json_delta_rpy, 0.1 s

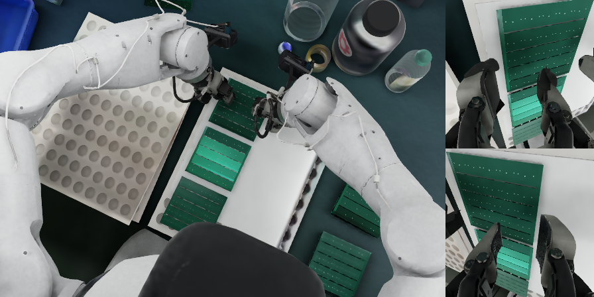R 458 45 55, 0 37 -93, 0 -93 -37, 37. L 457 146 56, -1 -38 -93, -2 -93 38, 38. Camera 181 18 1255, 14 6 -99, 41 -91 0

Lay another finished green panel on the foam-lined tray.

{"right": {"position": {"x": -1.2, "y": -6.5, "z": 0.2}, "rotation": {"roll": -0.1, "pitch": 0.0, "yaw": -0.1}}, "left": {"position": {"x": -0.8, "y": -4.5, "z": -0.1}, "grip": 0.31}}
